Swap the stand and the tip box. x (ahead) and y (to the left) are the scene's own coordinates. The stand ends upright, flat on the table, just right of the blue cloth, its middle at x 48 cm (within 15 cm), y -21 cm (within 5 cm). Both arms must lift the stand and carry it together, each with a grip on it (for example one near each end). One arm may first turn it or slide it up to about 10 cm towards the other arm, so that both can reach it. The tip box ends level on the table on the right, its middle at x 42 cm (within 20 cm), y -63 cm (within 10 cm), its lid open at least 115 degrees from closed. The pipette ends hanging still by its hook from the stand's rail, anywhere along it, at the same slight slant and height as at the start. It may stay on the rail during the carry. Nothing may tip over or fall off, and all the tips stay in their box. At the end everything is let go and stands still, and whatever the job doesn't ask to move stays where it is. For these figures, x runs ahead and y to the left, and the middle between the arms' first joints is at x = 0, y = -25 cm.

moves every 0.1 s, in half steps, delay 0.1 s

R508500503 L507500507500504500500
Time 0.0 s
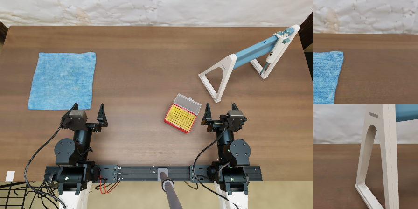C573 R563653299502509600600501498095 L441654298504511599600496496096

R514498505500502500500 L514500515498506499500
R531496512498506499500 L535496534498514499500
R539488517501506498500 L552484548502520497500
R549480524504506498494 L564468559509524494493
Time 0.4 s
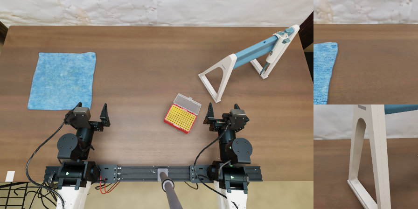C573 R569656300508515599600501492095 L445661301511523597599496490096

R548464526509502497494 L567442564520524492493
R543450530515498496500 L568414570530524489500
R545438534519496494500 L576398573534524487495
R549428539521496490500 L582398572532526486495
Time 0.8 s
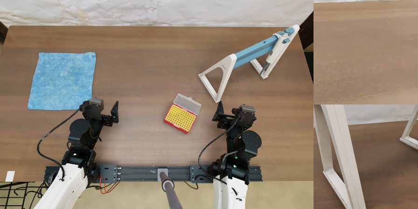C573 R578660302514522596599503484090 L454666308521531593598494480089

R553428539522496489500 L586412565526528487500
R536430532522494486500 L563424549524520487500
R538432533522492486492 L567436544519520487500
R544436535519492487492 L575446540515522489500
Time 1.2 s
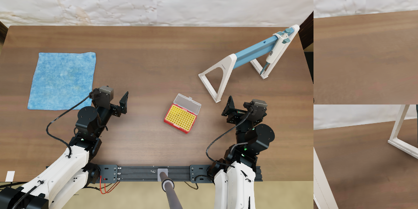C573 R588658307516522596598505482087 L466660316534526590594492467085

R560440540516494487495 L590454546511526488500
R543452532514494488500 L571454538511520491500
R539454532514490488495 L572456533511520488492
R545450534515488486495 L577458529510522490492
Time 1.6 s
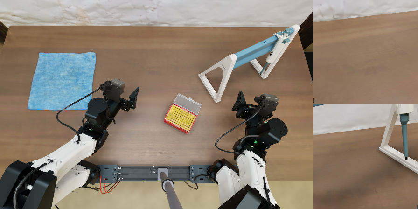C573 R596656311517521596598505481081 L476659321544526586590490458083

R560456540511488488500 L592464532507526490500
R543462532510488490500 L574464527507520490500
R539464532508484489495 L574466523505520489500
R542470534507482490495 L581468520505520489500
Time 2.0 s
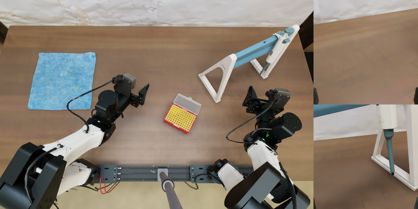C573 R605654315515520597599504484077 L488658324553526581585488448078

R556476539506480492500 L597472521502524490500
R542480531506482492500 L578472518504520491500
R537482531505478493500 L576474514504520491493
R538482533503476492500 L580478507501520491493
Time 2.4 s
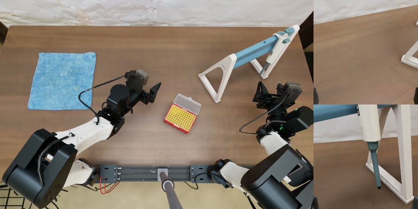C573 R614653321508519598600503491074 L501657327563525574578485439075

R550486540502474494500 L595480510501522491500
R535494530501478496500 L579480506501520491500
R531502526498474499492 L575484504500518493500
R531504526497472500492 L582486498497520493500
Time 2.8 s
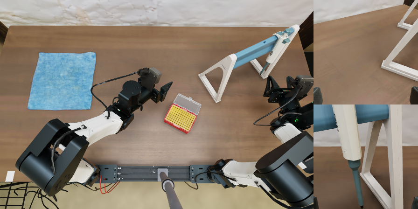C573 R622651326501518598600501499072 L512656327570524568572483432071

R543504532497470500495 L595488500497522493500
R530506523497474500500 L580490497497520493500
R524510522496472502500 L575494494496518495492
R523512523495470504500 L577496490495518494492
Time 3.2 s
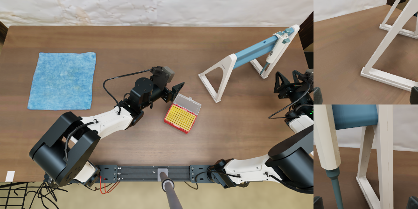C573 R630651331491519598600499509066 L525656326576523560564481426070

R535512530495468504500 L593494489495522494500
R523514519497472505500 L578494489496518495500
R518518513495472507494 L576494485496518495500
R514518512494472508494 L575496484495518497500
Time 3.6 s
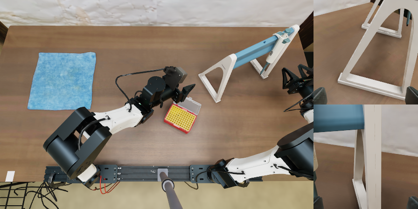C573 R637651337478520596597498523064 L537656324582523552557479420064

R520514516495472507500 L579494484496518495500
R513516509497476508500 L569496485495516497500
R505518503496478509500 L556498486495514497495
R500518500495482511500 L548498490495512497495
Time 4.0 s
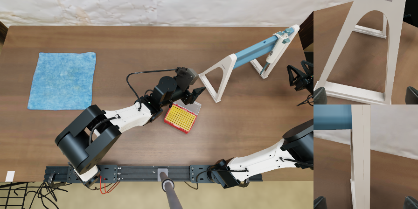C573 R642651340470521593595496532061 L547656322586523546551477417063

R502514501498484510500 L545498492497512498500
R498512499498486510500 L541498490497510498500
R498512496498486510500 L536498491498510496500
R498512496498488510500 L532496493498508496500
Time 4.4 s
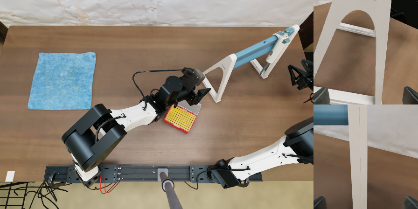C573 R644652342464523591593497537061 L552656320588524542547476415060

R498510496499490512500 L529496496498508496500
R496510495499490512500 L529494496500506497500
R500508497500490510500 L531492495500506497500
R500506497500492510500 L526494494500506497500
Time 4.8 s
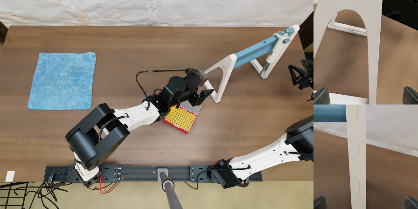C573 R645653342461524589592498540061 L555656319589523540545475414060

R496506495500492510500 L521496498
R493506493500494510500 L513498502
R495506494500494510500 L513496502
R493506493502496511500 L512494504
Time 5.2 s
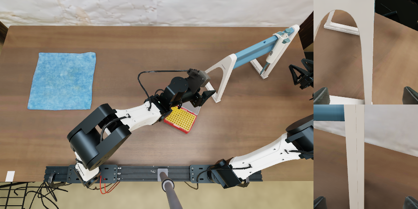C573 R645653343460524588591498542061 L556656318589523539544475414060

R495504494502496511500 L512494504
R496504495503496509500 L512494504
R495504494503496509500 L512494504
R496504495501496508500 L512494504
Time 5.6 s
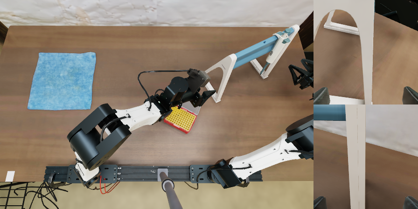C573 R645653343460524588591498542061 L556656319589523539544475414060

R496506495500496510500 L509496501
R496504495500496510500 L506498499
R496504495502498511500
R496504495503498509500
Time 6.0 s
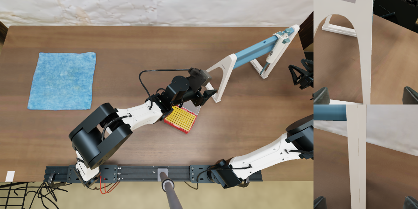C573 R645653342459524588591498542061 L558656319590523538543475413060

R496506495503498509500
R495502494500496510500
R495500494500496510500
R495500494500496510500
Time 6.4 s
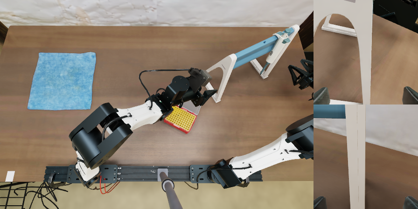C573 R645653343460524588591498542061 L558656319590523538543474413060

R496502495501498508500
R496502495503498509500
R496502495503498509500
R496502495500496510500
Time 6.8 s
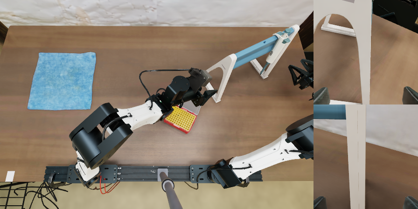C573 R645654343460524588591498542061 L558656319590523538543474413060

R495500494500496510500
R495498494500496510500
R496502495500498510500
R496502495503498509500
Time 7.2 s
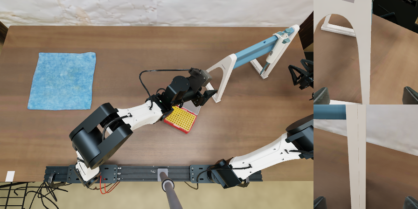C573 R645653342459524588591498542061 L558656319590523538543474413060

R496502495503498509500
R496502495501496508500
R495500494500496510500
R495498494500496510500
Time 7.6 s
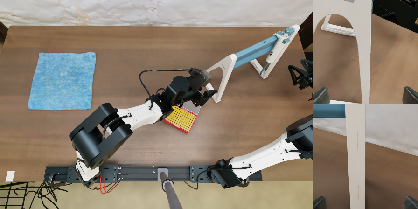C573 R645654343460524588591498542061 L558656319590523538543474413060

R496500495500498510500
R496502495503498509500
R492502501503498509500 L505502503
R487506508501496508500 L513506506
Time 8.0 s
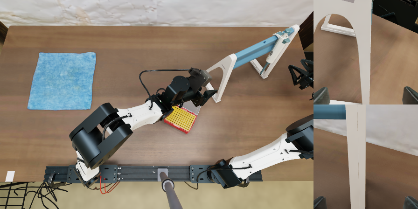C573 R645654343460524588591498542061 L558656319590523538543474413060

R477506523500496510500 L526512511
R468508539501496508500 L537518516
R460514555501498508500 L550520520
R454516566500498507500 L553522525
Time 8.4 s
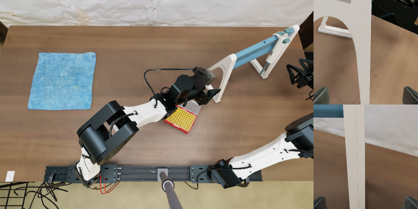C573 R642656346458523588590500543061 L564658321591521536541474412060

R465508568 L552522527
R475502563 L548524526
R483508552 L537522524497496505500
R486518544498504506500 L531522522497494505500
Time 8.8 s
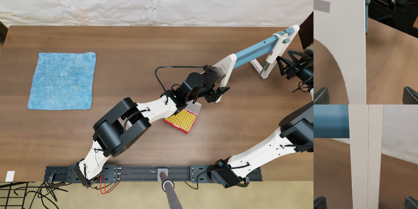C573 R636656356457522588590498544061 L573659324592520535539474412060

R492526533495504507500 L519518518497494505500
R493530524494504508500 L512518514497494505500
R498526513495502507500 L503516509497494505500
R500522507495502507500 L499514509498494503500
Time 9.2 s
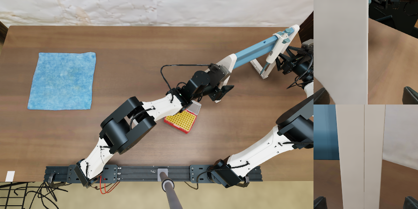C573 R634656360458521588590498543061 L577661326591521535540474412060

R499522504495500507460 L495512507498494503460
R499522504495500507460 L495512507498494503460
R498522503495500507460 L495510507498496503460
R500520503497500505478 L497510505499496504480
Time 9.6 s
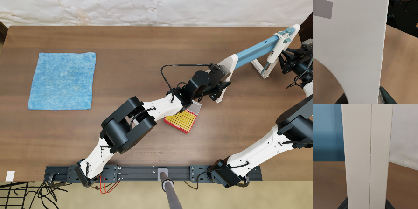C573 R634656361458521588590498543022 L577661326591521536541474413017

R500520503495502507479 L498510503498498503488
R500520503495502507479 L498510503500498503487
R500520503495502507490 L498508503500498503487
R500512503495502507490 L498502503
R500504503495502507490 L498492503
R500482503495502507490 L498468503
R500460503495502507490 L498444503
R500438503495500507490 L498422503
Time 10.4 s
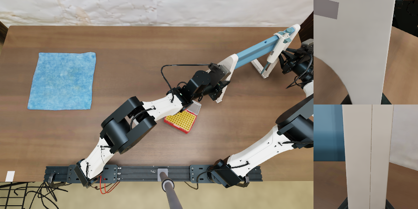C573 R635656361459521589590498543022 L577661327591523536541473413014

R498418503495500507490 L496400499
R494414501498500506490 L495400497
R493420500 L493408495
R495428497 L495422497507498497490
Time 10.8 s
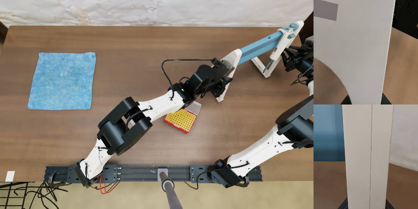C573 R635653361458523588590501543022 L577656327590526535542472414014

R497428498 L496428499509498494490
R496428499 L497432498510498492490
R496428499 L497434498510498492490
R496428499 L496434499510498492490
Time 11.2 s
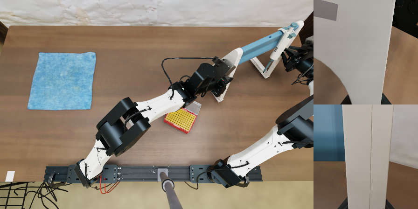C573 R635653361458524588590503542022 L577655327590527535542471414014

R496428499 L497434498510498492490
R496428499 L496434499510498492490
R496428499 L496434499510498492490
R496430499 L496434499510498492490
R496438499 L494438498509498494490
R496454499 L495448497508498496490
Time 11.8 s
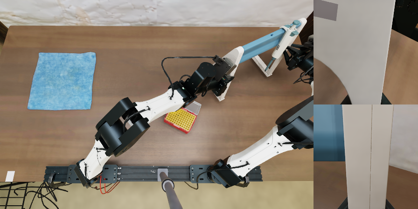C573 R635648361459523588591500542022 L577651327590525536542472414014

R496474499 L495460497507498497490
R496486499 L495468497506498499490
R496486499 L495468497
R496488499 L495468497
R496486499 L495468497
R496486499 L495468497
R496486499 L495468497
R496488499 L495468497
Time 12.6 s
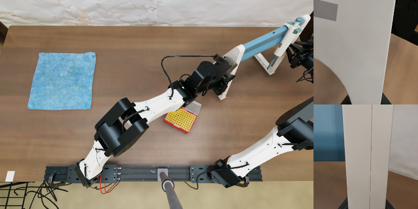C573 R635646361459523588591499542022 L577650327590524536542472414014

R497488498 L496472495
R498488499 L498476496
R501492498 L500480497
R501496498 L502484497
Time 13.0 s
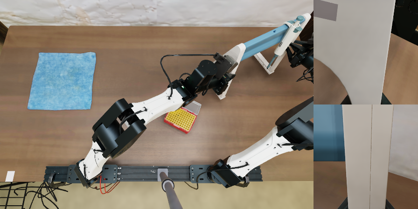C573 R634645362458522588590500543022 L576648327590525536543473414014

L502486497
L502486497
R494494501 L496484499
R489492502 L489480502
R471486507 L470474508
R455484512 L451472515
R433486519 L429474521
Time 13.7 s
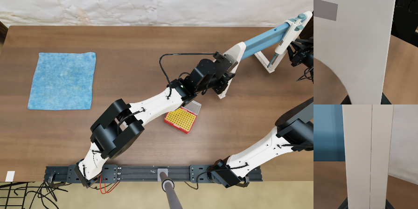C573 R631641362458521588590499543022 L574645327590525537543474414014

R422488524 L420474524
R437496520498504503490 L434482522
R437498520498506503490 L434486522502504497490
R433500519498506503490 L430488524502506497490
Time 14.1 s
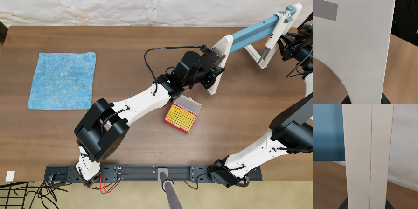C573 R621638365458522588590500543022 L563641331590525537543473414014

R425502521498504503490 L418488526502504497490
R416500527 L413488527502504497490
R416500527500504503490 L413490527505504496490
R417502525 L414494525505506496490
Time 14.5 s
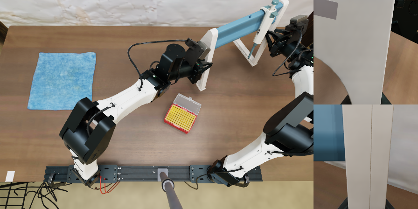C573 R607636369459523588591501541022 L549639335590525535542472413014

R444504517 L443498516505506496490
R443504519 L443498516505506496490
R439504518 L433500519505504496490
R423506520502504501490 L418502523504504498490
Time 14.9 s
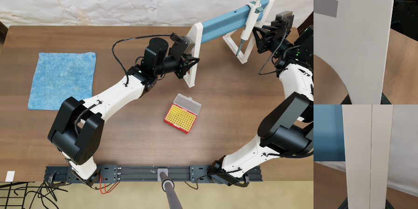C573 R598636371460524589591501541022 L540639338591524535541471413014

R439502518 L437498517507504497490
R439498518504504501490 L436498519507506497490
R436498519506504499490 L432498521507506497490
R422500521506504499490 L418502523506506499490
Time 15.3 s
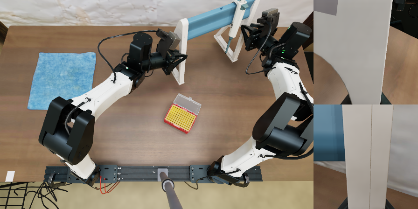C573 R588637374461525589592502539022 L529639342591524534540470413014

R439500518506502499490 L438502515506506499490
R436498519507502500490 L436500514508504499490
R436496519508502499490 L433500516508504499490
R421494523508502499490 L419500522508504499490
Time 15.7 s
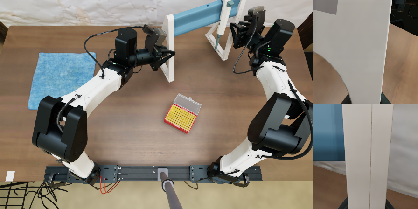C573 R577638377462526589592503538022 L518639345591524533539469413014

R436494519508502499490 L437498517508506499490
R436492519510502500490 L437496517508506499490
R436490519510502500490 L433494519510506500490
R422488524510502500490 L420494524510506500490
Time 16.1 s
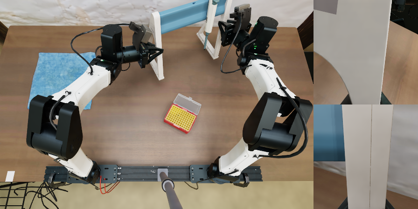C573 R565638380463527589593503538022 L506640348592523532539468413014

R439486521513502499490 L437492520510506500490
R440488524513504499490 L438494523513506499490
R436488529514502498490 L435498528513506499490
R428490533514504498490 L427502532513506499490
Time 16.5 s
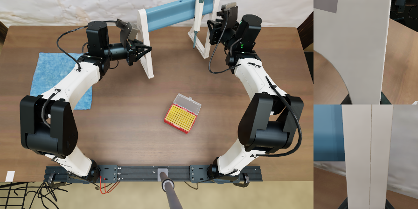C573 R555639381463528589593504537022 L495639350592524532538468413014

R418500538515504496490 L419514536513508499490
R418516541514502498490 L418526538510506500490
R429530539511502498490 L431534532507506500490
R429550539508500499490 L432550531506504502490
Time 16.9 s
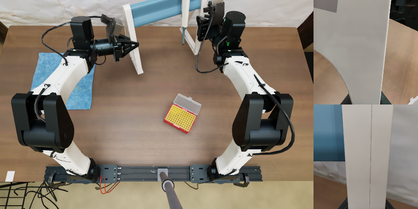C573 R543637384465526590594502535022 L482639354593522531536470412014

R428556537508500499490 L431558530506504502490
R440546537511500498490 L445550527507504500490
R444552534512500496490 L448558525510504500490
R451554532514500498490 L455562522510504500490
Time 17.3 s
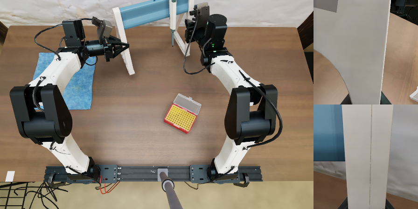C573 R535644386466528589594503535022 L474645357593522530536468413014

R463542528514500498490 L466550520512504501490
R466542525514500498490 L471554517512504501490
R471538524517500497490 L475552514512504501490
R474534523518500498490 L476552517514504500490
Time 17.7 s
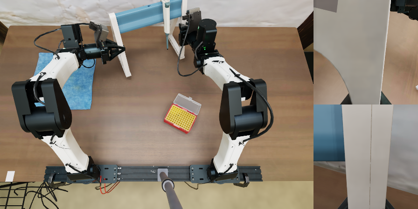C573 R530651388465530589594504535022 L470652358593523530536466413014

R478536521517500497490 L483554515514504500490
R480532518517500497490 L486550512513504499490
R487530515516500499490 L489546509512504501490
R488532514514500498490 L489548509510504500490
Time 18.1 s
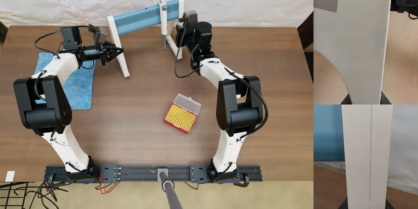C573 R528655389465528589593503536022 L468656359593522531536468412014

R489536512512500496490 L491550506507504500490
R490542510509500497490 L492554504507504500490
R493542510509500497490 L495554504
R494544508509500497490 L496552502
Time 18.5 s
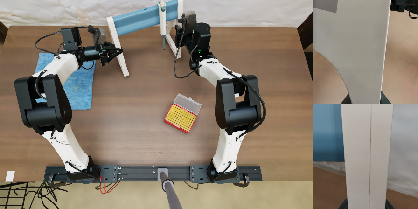C573 R527655390464526590593502536022 L467658360593522531536471411014

R495546507507500497490 L497554500
R495544507507500497490 L497552500
R497544505507502497490 L497550498
R497542505505500496490 L497548498
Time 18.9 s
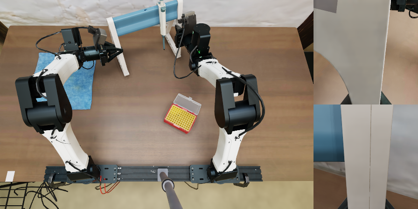C573 R527656390464525590593502536022 L467658361593521531536472411014

R497542505505500496490 L497548498
R497542505 L497548498
R497542505 L497548498
R497542505 L497548498
R497542505 L498544496
